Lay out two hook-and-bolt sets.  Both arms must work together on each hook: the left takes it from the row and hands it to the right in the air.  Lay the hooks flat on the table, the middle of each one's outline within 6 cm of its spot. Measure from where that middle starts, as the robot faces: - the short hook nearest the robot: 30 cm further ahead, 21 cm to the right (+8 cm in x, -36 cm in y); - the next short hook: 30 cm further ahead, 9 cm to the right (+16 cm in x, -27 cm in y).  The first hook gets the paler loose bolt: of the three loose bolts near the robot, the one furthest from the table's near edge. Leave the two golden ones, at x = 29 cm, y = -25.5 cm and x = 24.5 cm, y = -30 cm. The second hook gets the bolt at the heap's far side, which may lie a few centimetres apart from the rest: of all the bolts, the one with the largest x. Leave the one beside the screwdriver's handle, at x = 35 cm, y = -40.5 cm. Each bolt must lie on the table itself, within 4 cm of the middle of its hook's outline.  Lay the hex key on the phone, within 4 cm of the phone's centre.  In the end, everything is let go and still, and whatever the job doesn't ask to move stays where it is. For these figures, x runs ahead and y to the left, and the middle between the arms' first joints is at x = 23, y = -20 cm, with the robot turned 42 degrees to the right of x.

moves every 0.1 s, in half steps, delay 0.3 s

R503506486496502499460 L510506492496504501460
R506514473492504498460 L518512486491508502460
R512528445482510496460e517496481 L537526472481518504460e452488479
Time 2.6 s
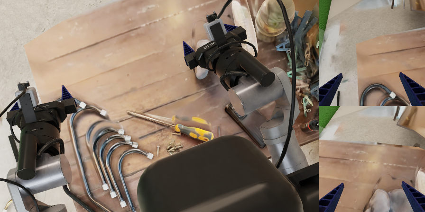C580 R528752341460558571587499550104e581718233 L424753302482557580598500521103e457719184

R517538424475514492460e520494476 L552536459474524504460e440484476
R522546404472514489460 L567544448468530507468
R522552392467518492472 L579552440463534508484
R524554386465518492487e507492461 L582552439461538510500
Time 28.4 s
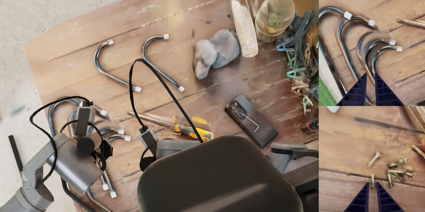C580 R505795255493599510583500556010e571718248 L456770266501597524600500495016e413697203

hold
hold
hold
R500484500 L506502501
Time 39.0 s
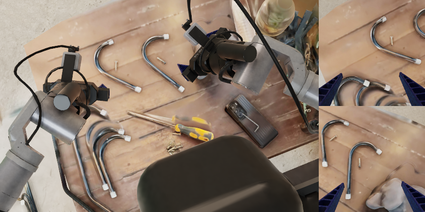C580 R521765332452579539563500578103e607695271 L448768309505587550599500490103e416695219

hold
hold
hold
hold
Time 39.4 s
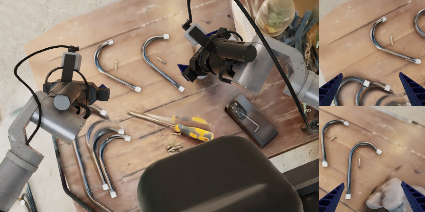C580 R521765332452579539563500578103e607695271 L448768309505587550599500490103e416695219

done
